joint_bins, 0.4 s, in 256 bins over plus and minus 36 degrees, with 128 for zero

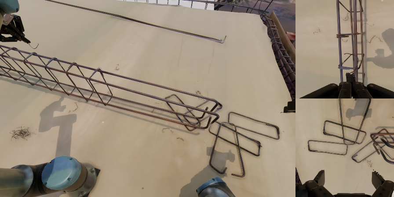R joints 46 -126 108 -94 -70 -41, 378 -405 418, 48 2 -88, -3 100 1, 87. L joints 120 -99 83 -98 -96 -58, 390 695 480, 38 11 -92, -92 6 -38, 1. Camera 1 -1 800, 59 19 -79, 30 -95 0

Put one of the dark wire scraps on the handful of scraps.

128 128 128 128 128 128 254 149 159 175 93 147 158 0
